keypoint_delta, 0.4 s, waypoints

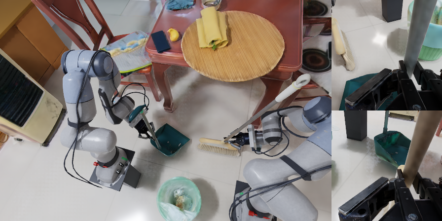R 200 1270 484, -95 29 11, 7 -14 99, 19. L -250 1188 490, 66 52 -55, -64 0 -77, 19. Camera 1498, -13 86 50, 99 15 0

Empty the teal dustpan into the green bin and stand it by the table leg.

R504499515503497532503503494 L500500500512500514488500486
